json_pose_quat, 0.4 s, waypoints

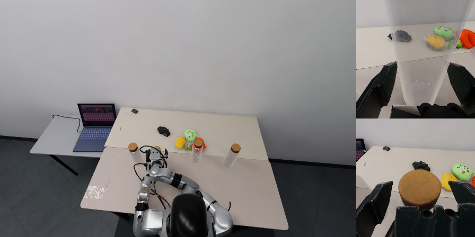R 348 174 205, 92 13 -37, 14 -99 -1, 82. L 336 179 82, 95 -27 -15, -28 -96 0, 63. Camera -86 37 1017, 64 3 -77, 6 -100 0
{"right": {"position": [0.348, 0.174, 0.205], "rotation": [0.042, -0.826, -0.056, -0.559], "gripper": 0.082}, "left": {"position": [0.336, 0.179, 0.082], "rotation": [0.091, 0.751, -0.108, 0.645], "gripper": 0.063}}

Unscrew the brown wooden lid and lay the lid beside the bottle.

{"right": {"position": [0.347, 0.177, 0.210], "rotation": [0.039, -0.819, -0.059, -0.569], "gripper": 0.042}, "left": {"gripper": 0.022}}
